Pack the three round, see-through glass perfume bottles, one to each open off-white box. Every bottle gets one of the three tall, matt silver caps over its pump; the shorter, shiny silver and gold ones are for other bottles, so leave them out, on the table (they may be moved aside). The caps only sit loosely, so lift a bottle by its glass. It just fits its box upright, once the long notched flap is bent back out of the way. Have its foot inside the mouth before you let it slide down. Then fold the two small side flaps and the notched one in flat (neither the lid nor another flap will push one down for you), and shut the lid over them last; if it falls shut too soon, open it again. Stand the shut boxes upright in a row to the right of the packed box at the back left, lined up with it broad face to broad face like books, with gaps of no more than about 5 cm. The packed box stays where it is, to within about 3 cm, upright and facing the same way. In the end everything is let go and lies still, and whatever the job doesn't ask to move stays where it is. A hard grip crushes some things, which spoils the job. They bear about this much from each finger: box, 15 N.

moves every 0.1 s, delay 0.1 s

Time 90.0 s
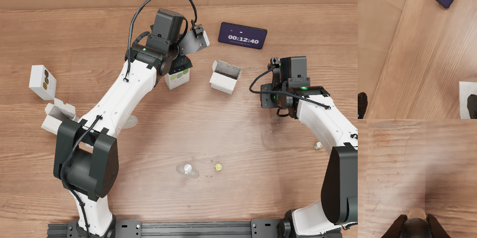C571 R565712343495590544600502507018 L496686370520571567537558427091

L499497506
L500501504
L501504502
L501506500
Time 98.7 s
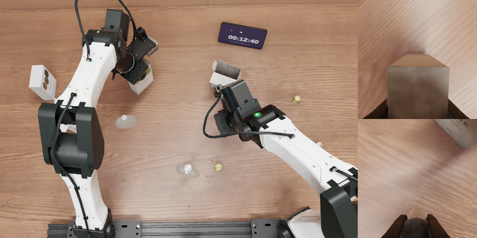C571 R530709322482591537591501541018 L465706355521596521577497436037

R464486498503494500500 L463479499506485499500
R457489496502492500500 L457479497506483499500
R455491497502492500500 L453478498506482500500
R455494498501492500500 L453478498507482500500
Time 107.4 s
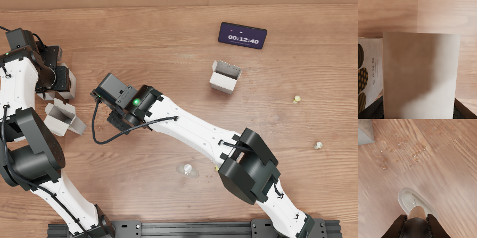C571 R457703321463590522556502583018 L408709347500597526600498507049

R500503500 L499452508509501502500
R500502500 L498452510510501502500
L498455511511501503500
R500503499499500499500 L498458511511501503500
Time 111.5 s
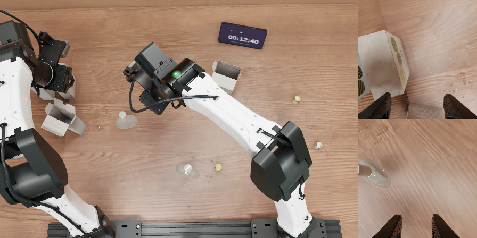C571 R480694332463591519554504584027 L417694343511595531597498475049

R545489509500493502495 L530496480501520499505
R544489509500493502500 L530495480501521499500
R531491502499494502500 L524496484501515499500
R531491501499494502495 L524496485501515500500
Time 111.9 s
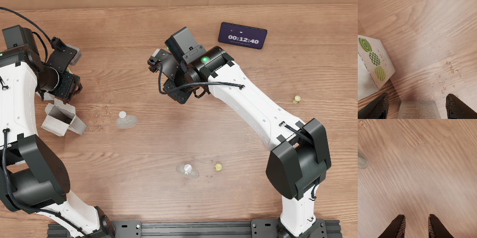C571 R493692338462591518552505586022 L423694339516594529591497458053

R535492503499494502495 L526497483500516499500
R541491505499494503500 L529497480500519499500
R545491510499494503493 L529497480501520499500
R543492510499493503495 L529496480501520499500
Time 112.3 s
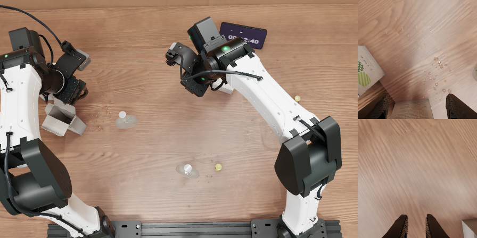C571 R504691342461591516549506587015 L428694336520594526584497445053

R540491512500493503500 L529496479501520499500
R538488514502492504496 L529497479501520499500
R537488516502493504500 L528498479501520499500
R538493514501492504500 L528498479501520499500
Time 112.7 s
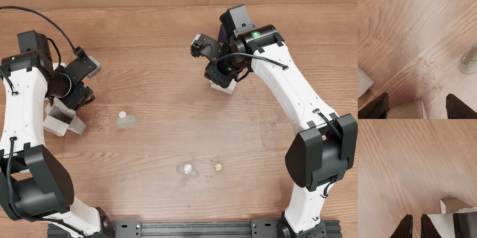C571 R519689347459590513546508588007 L434693332525594523572498431053

R524498510500494503500 L522498483500514499500
R525503509498493503495 L523498482500515499505
R527504508497493502495 L523498481500515499505
R529503509498493503500 L524498480500516499500
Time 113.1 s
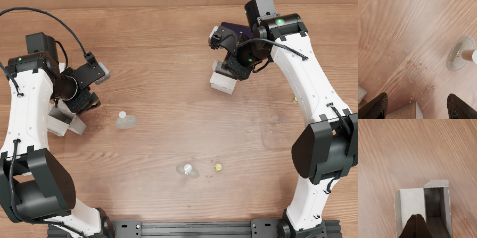C571 R529686350458590512543509590000 L439693329528594519561498421056

R525503509500495503500 L521497482501513498500
R512502504500496503500 L521500481500515499500
R502503500499496503506 L522502480500515499500
R499503498498497502500 L522503480500516499500
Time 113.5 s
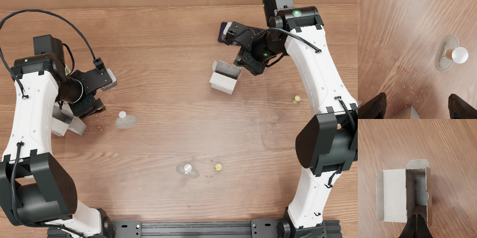C571 R536686353457590511540508591000 L443693326530594516550498413057

R499504498498498502500 L519502481500514499500
R500504499498499502500 L517502483500513499500
R500504499498499502500 L516502484500512499500
R500504499 L516503484500512499500
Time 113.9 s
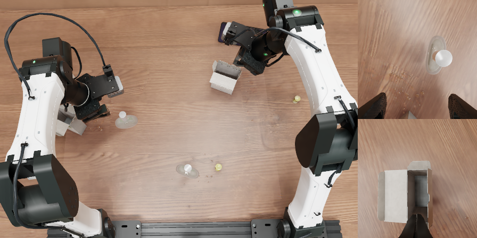C571 R536686353456589510538509592000 L447694324531594512539499408057

R501503499 L516503484500512499500
L515503485500511499500
L512501486500508499500
L510500487499505499500
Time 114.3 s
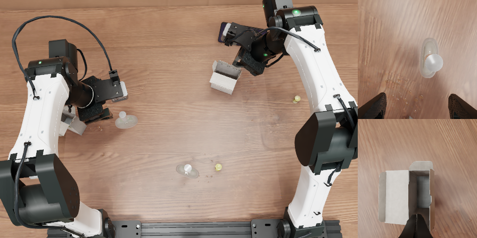C571 R536687353455589508537510592000 L449696322532594509530500404057

L509499488499503499500
L509499489499503499500
L508499489499502499500
L508499489
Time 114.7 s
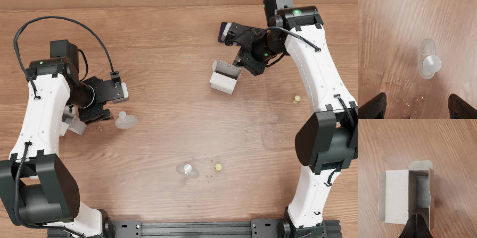C571 R536687353455589508537510592000 L450696322532594509528500404057

L506499491
L504499495
L502500497
L502501498
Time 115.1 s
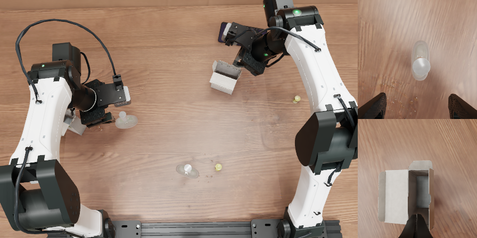C571 R536687353455589509537510592000 L451695320532594508526499404057

L501501499
hold
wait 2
R492504501 L507513501499500499500
R484507503 L514526501498501498500
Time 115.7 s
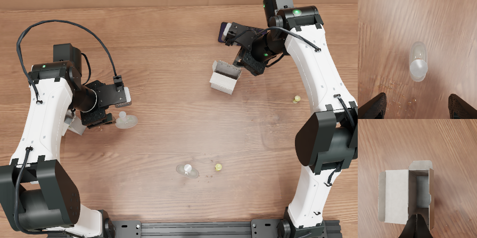C571 R536687353455589508537510592000 L452696319533594507526499403057

R483507504 L514526500497500498500
R481510503 L511530499496499499500
R481513504 L509537501496498500500
R486520503 L509542500495499500500
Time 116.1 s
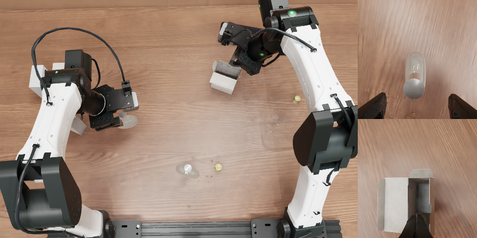C571 R533688354454588509537510592000 L456703319534594508523500403057

R490525500497501499500 L507542498495499500500
R494526498496501499500 L503531500497498501495
R494522500498500499500 L501522501498498501495
R494519499498500498500 L499514501498498501493
